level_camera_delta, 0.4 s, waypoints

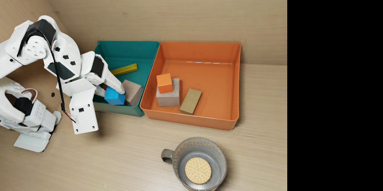R -137 287 209, 22 97 -2, -97 22 8, 30. Camera 402, -20 82 54, 97 24 0

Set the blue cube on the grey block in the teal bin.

R510523542489432507470
